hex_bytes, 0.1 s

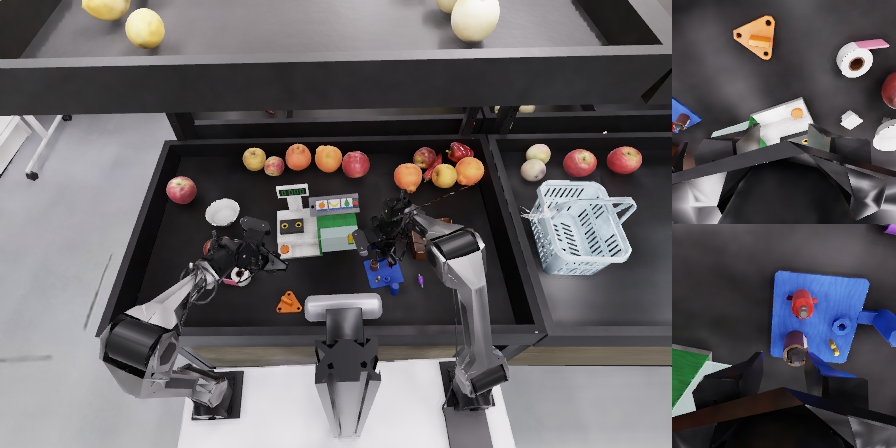R 102 1010 545, -15 99 -2, 29 3 -96, 38. L -198 882 458, 14 91 38, -95 1 32, 49. Camera 1084, -2 84 54, 100 2 0

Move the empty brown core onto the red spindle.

7FB7FE8008008008008A38008008008008008006F1
